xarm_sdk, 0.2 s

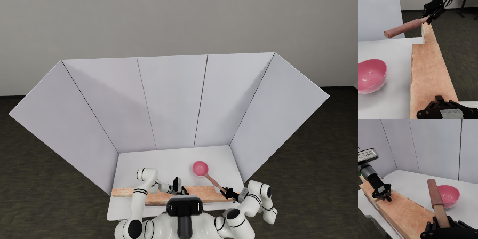R 248 -318 226, 59 63 -51, 66 -74 -15, 24. L 253 -53 157, -2 -71 -70, -100 2 0, 0. Camera -77 34 1421, 66 -4 -75, -5 -100 1
right.set_servo_cartesian([247.7, -318.0, 226.2, -163.7, -57.7, 27.9])
right.set_gripper_position(317)
left.set_servo_cartesian([253.3, -52.7, 157.0, -180.0, -45.2, -91.3])
left.set_gripper_position(0)

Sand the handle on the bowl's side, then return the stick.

right.set_servo_cartesian([214.8, -367.9, 206.2, -164.2, -57.0, 14.3])
right.set_gripper_position(0)
left.set_servo_cartesian([253.1, -50.6, 154.9, -180.0, -44.7, -91.4])
